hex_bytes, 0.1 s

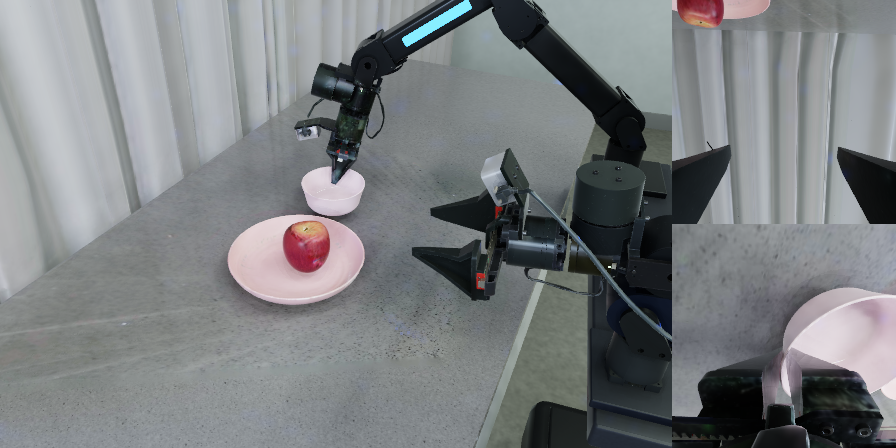R -1 584 992, -27 96 -11, -11 -15 -98, 3. L 110 393 542, -92 13 36, -36 0 -93, 85. Camera 628, 0 57 82, 100 0 0

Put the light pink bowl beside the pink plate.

8047FC822800800800FFF800800800800800800000
